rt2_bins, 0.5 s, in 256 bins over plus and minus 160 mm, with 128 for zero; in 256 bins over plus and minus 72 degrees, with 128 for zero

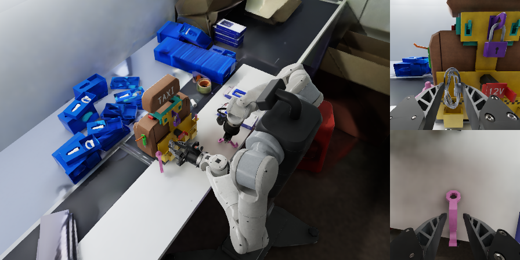R 256 -154 37, 15 3 -99, 17 -99 0, 33. L 423 84 125, 99 -4 -12, -4 -100 -1, 29. Camera -124 705 1227, 36 -53 -77, -83 -56 0

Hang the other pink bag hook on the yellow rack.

0 128 128 128 128 128 128 150 130 128 124 127 121 127 255
